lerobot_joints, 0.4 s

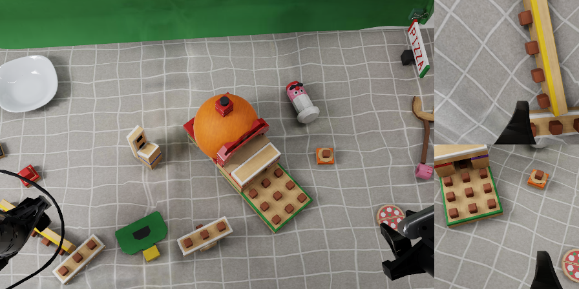R joints -4 50 -34 29 38 -41, 253 -246 176, 66 24 -71, 35 -94 0, 39. L joints 8 82 -58 -2 57 -30, 293 337 118, 21 0 -98, 63 -76 13, 58. Camera 94 41 929, 38 -3 -92, -7 -100 0
{"right_j1.pos": -4.2, "right_j2.pos": 50.5, "right_j3.pos": -33.7, "right_j4.pos": 29.0, "right_j5.pos": 37.7, "right_j6.pos": -40.7, "right_grip.pos": 39, "left_j1.pos": 8.4, "left_j2.pos": 81.8, "left_j3.pos": -57.8, "left_j4.pos": -2.5, "left_j5.pos": 57.3, "left_j6.pos": -30.1, "left_grip.pos": 58}

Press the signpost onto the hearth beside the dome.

{"right_j1.pos": -6.6, "right_j2.pos": 48.5, "right_j3.pos": -32.0, "right_j4.pos": 30.5, "right_j5.pos": 39.2, "right_j6.pos": -42.8, "right_grip.pos": 40, "left_j1.pos": 9.0, "left_j2.pos": 96.1, "left_j3.pos": -67.5, "left_j4.pos": -0.7, "left_j5.pos": 62.0, "left_j6.pos": -40.7, "left_grip.pos": 58}
